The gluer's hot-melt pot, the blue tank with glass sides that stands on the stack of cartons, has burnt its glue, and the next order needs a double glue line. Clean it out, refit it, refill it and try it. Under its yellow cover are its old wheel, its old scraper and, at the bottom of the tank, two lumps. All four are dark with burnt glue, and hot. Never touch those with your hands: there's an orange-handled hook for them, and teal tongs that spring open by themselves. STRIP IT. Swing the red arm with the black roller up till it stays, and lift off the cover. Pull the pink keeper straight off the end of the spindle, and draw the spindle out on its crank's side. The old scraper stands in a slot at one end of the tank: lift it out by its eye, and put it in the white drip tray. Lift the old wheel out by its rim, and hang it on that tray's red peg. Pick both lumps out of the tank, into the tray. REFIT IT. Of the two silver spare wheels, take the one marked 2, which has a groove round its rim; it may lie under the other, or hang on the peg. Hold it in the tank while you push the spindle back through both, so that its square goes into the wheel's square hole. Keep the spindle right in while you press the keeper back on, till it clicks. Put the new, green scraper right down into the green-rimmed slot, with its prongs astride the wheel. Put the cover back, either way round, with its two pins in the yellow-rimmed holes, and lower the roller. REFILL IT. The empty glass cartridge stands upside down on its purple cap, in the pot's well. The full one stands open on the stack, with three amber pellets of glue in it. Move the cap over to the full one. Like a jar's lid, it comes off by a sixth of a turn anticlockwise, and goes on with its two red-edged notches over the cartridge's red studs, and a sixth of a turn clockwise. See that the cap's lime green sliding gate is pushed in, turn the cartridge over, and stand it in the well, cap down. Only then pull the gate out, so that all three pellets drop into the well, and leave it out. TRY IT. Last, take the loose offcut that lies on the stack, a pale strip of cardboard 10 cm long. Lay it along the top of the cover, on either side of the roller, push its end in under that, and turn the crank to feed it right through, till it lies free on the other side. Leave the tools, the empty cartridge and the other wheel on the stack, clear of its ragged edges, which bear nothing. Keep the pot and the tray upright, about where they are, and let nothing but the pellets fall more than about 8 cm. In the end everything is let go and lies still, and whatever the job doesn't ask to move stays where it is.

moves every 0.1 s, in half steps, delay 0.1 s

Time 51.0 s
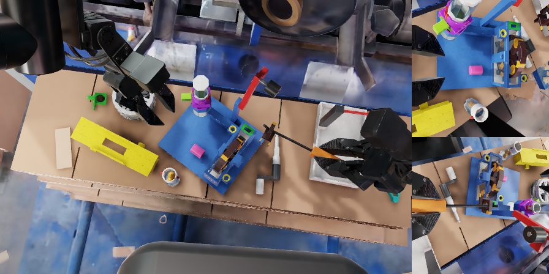C575 R559672287455586524548500588019e627584205 L476687311537588471438501421032e395584284

R600490509496482487490
R597506506494482487490
R595518506494484487490
R590532502494484487490
R585542501495484489490
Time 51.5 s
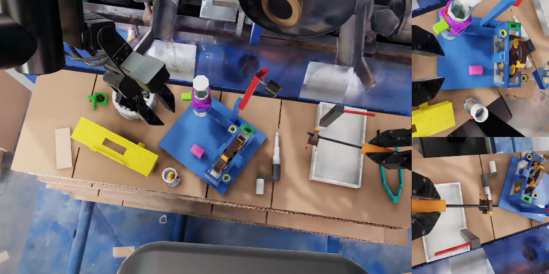C575 R583674289462591514531499595019e627583203 L476687311537588471438501421032e395584284

R579544499493486490490
R576544497493486490490
R556532499494488493490
R541524497496494495490
R518512499
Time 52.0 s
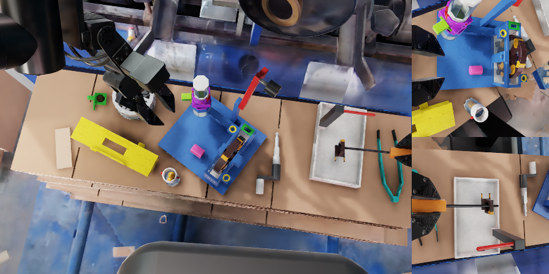C575 R600683289468595506520501598019e627584207 L476687311537588471438501421032e395584284

R506506498
hold
hold
hold
hold
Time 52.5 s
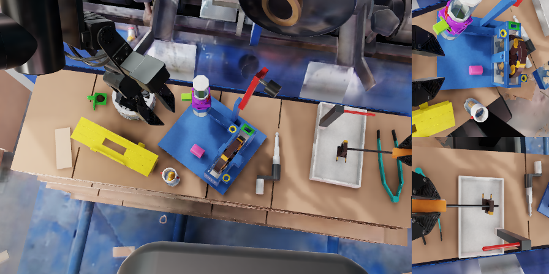C575 R600683289468595506520501598019e627585207 L476687311537588471438501421032e395584284

hold
hold
hold
hold
hold
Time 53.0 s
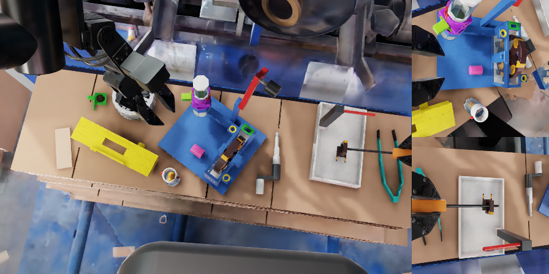C575 R600684289468595506520501598019e627585207 L476687311537588471438501421032e395584284

hold
hold
hold
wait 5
R496496499497500488490
R490492501493500477490
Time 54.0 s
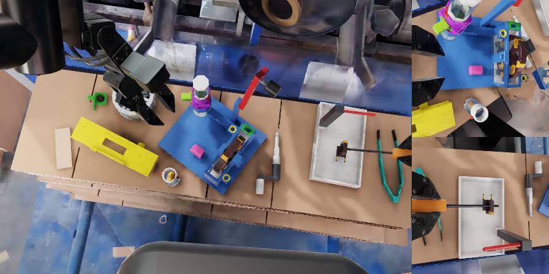C575 R601684288472596504521502598019e627585210 L476687311537588471438501421032e395584284

R470478511493498462490
R464472512491496446490
R450468514492494450490
R449474510492494459490
R466482505494496471490
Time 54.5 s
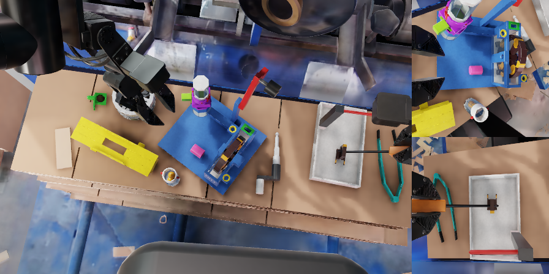C575 R594678289516599495521502598019e624585225 L476687311537588471438501421032e395584284

R478490504497496482490
R504494501500498492490
R516498498500498500490
R540496493502502506490
R557496490503502510490
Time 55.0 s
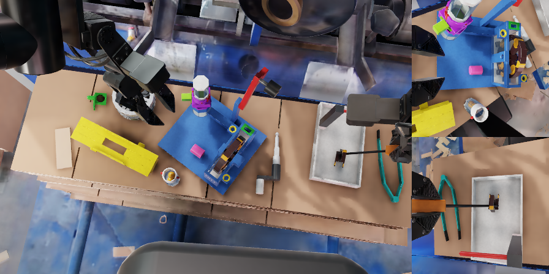C575 R596678289520598494519502598019e623585228 L476687311537588471438501421032e395584284

R554488493508504529490
R541480497512504549490
R517478493514510550490
R490484486515516546490
R437500476511518530490
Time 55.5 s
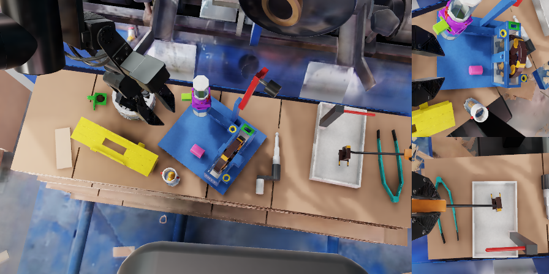C575 R600675286481598503522501597019e627583207 L476687311537588471438501421032e395584284

R406510468508524514490
R375512461505518511490
R378514460503518512490
R379514462505520511490
R381514461505520511490
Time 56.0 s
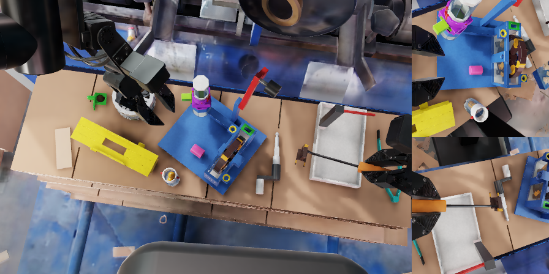C575 R569679277472595516546499589019e627583205 L476687311537588471438501421032e395584284

R381514461503518512490
R383514462503518512490
R397512467505516509490
R412512469502514508490
R437508474502508506490
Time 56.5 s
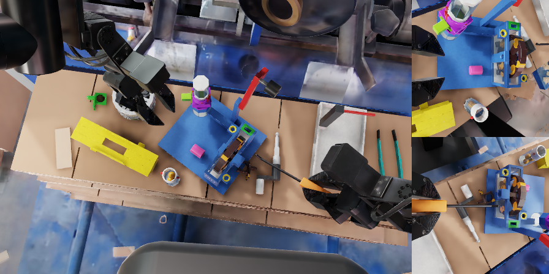C575 R544682270467591525560500580019e627585213 L476687311537588471438501421032e395584284

R457506481501504504490
R478504490
R492502494
hold
hold
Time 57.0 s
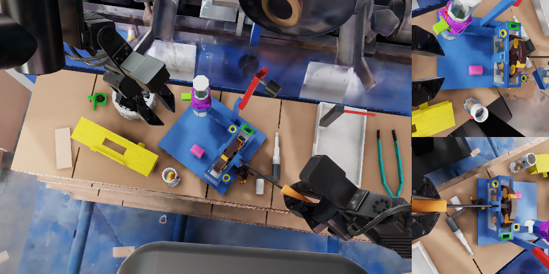C575 R540682268466591526561500579019e626587219 L476687311537588471438501421032e395584284

hold
R487498506
R477498515
R472498525
R472498527
R472504527506502507490
R474508526510502512490
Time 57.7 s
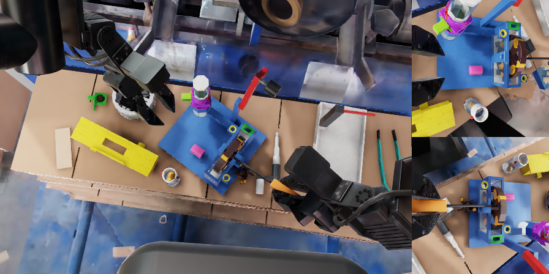C575 R532682274464589529562500579019e625589222 L476687311537588471438501421032e395584284

R485508506511500518490
R494498502517500522490
R502476491509502516490
R503456489500502506490
R499432502
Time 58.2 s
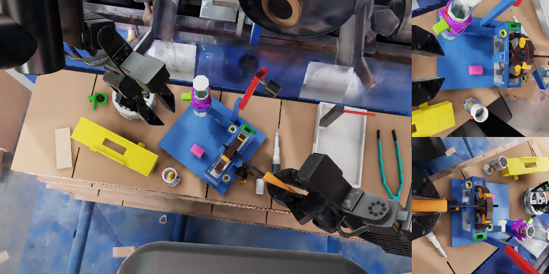C575 R530677274453581534562502578019e626588213 L476687311537588471438501421032e395584284

R499420511505500503490
R504428513507498502490
R509440510
R527464515504494499490
R545482520504490501490
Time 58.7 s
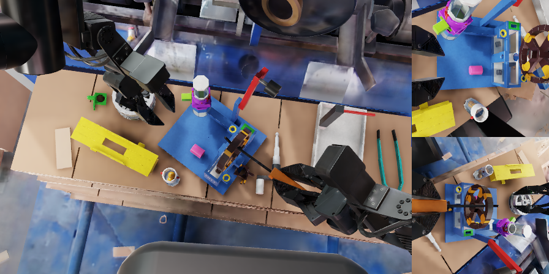C575 R533664275450580534558502581019e627583205 L476687311537588471438501421032e395584284

R574496525502488499490
R587500527502484499490
R594502532502484499490
R596504529499482498490
R595506527499482498490
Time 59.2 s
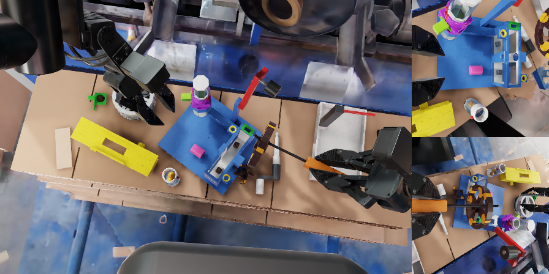C575 R552664280445580525543501590019e627582196 L476687311537588471438501421032e395584284

R596504529500482500490
R597506527500482500490
R597508528500484500490
R594508523499484498490
R595508519499486498490
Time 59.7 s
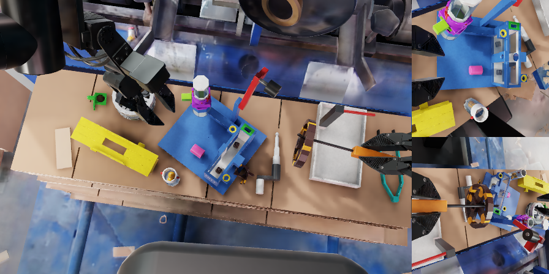C575 R578665286441580514524501597019e627582197 L476687311537588471438501421032e395584284

R596510510500490500490
R599512503500494500490
R596514494
R594516488
R595516483
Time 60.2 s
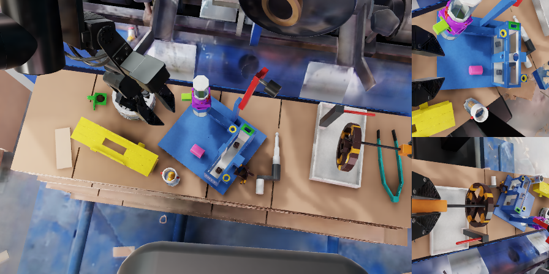C575 R602668285441580511520501598019e627584203 L476687311537588471438501421032e395584284

R594516486
R585516513
R575518539
R546514566
R524514578
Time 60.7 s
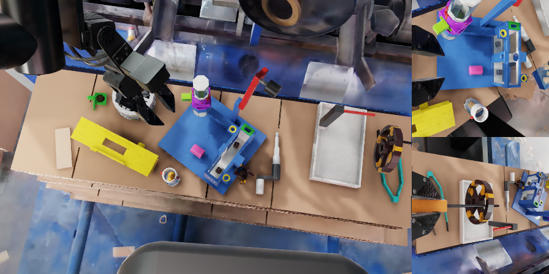C575 R619671293441580511520501598019e626587214 L476687311537588471438501421032e395584284

R506508565
R504506545
R504502522e492500529
R502498508e498494513
R505496503
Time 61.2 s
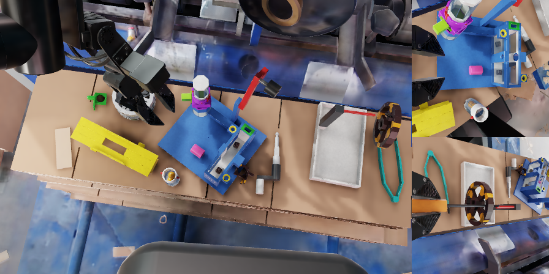C575 R620673300441580511520502598019e624590226 L476687311537588471438501421032e395584284

R501496504
R501496504
R501496504
R501496502
hold
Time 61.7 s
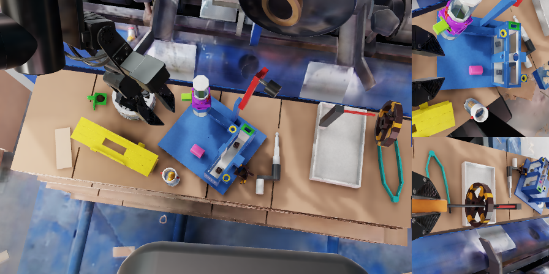C575 R620673301441580511520501598019e624590226 L476687311537588471438501421032e395584284

hold
hold
hold
hold
hold
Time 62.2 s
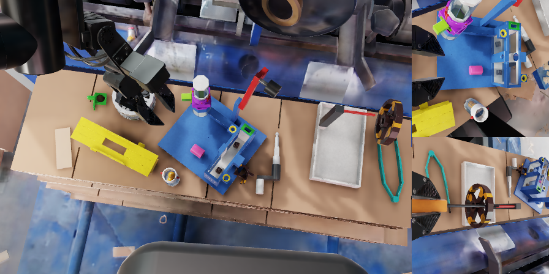C575 R620672301441580511520501598019e624590226 L476687311537588471438501421032e395584284

hold
hold
hold
hold
hold
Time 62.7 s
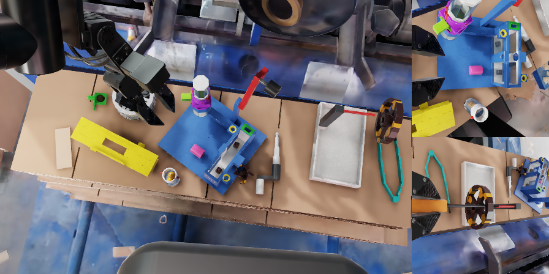C575 R620672301441580511520501598019e624590226 L476687311537588471438501421032e395584284

hold
hold
hold
hold
hold
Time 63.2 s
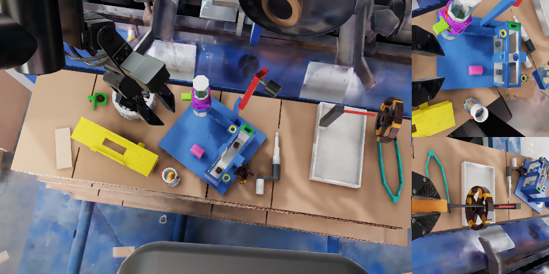C575 R620672301441580511520501598019e624590226 L476687311537588471438501421032e395584284

hold
hold
hold
hold
hold
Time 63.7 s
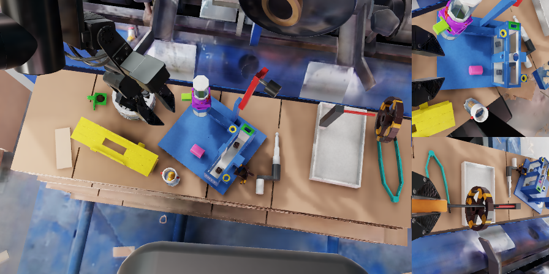C575 R620672301441580511520501598019e624590226 L476687311537588471438501421032e395584284

hold
hold
hold
hold
hold
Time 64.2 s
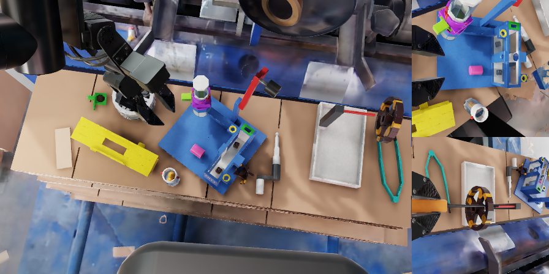C575 R620672301441580511520501598019e624590226 L476687311537588471438501421032e395584284

hold
hold
hold
hold
hold
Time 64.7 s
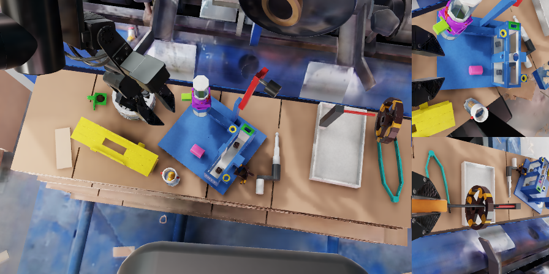C575 R620672301441580511520501598019e624589225 L476687311537588471438501421032e395584284

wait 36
R483502505
R465502508
R451500510
R445500511
R443500510
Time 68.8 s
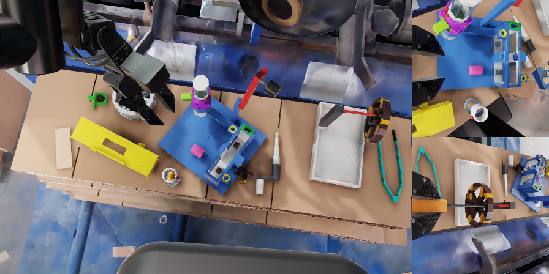C575 R610673303441580512521501598019e625587223 L476687311537588471438501421032e395584284

R444498510
R459500501501498498490
R471504494
R485510490497500490490
R493518490495500481490
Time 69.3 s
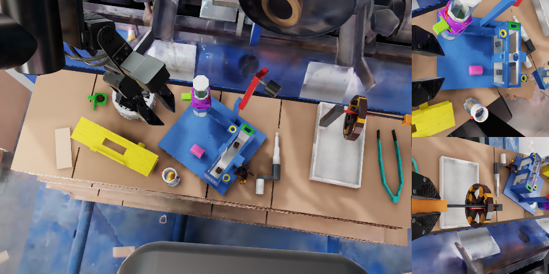C575 R603675303445583511521501598019e626586220 L476687311537588471438501421032e395584284

R496510499498498484490
R501506504499498488490
R513506502498500492490
R514502498
R537502492
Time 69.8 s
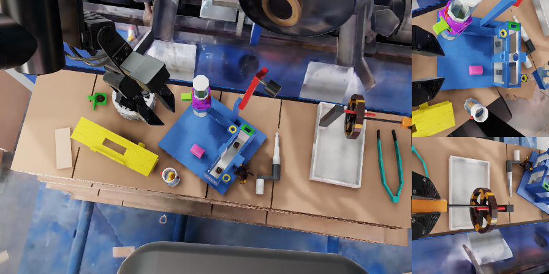C575 R604676303453588509520500598019e626585220 L476687311537588471438501421032e395584284

R556504486
R565506486
R560506485
R537506477
R516506468499502502490
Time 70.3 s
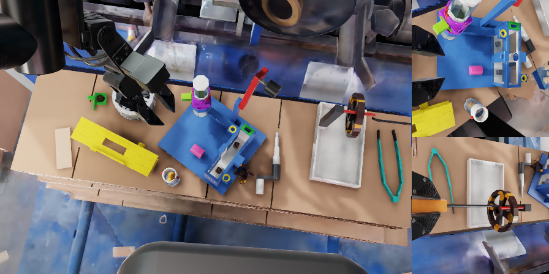C575 R618676300453588510520500598019e626585217 L476687311537588471438501421032e395584284

R479504450
R452504433499502504490
R427508419502502508490
R419514406502502508490
R418536403500502508490
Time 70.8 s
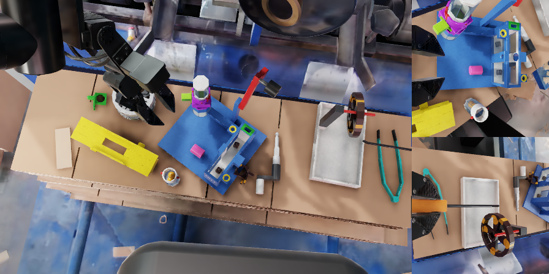C575 R606678283450586512522500597019e627584202 L476687311537588471438501421032e395584284

R422554408500502508490
R428570406498502509490
R431574409498502509490
R448576427495500505490
R462572448495500504490
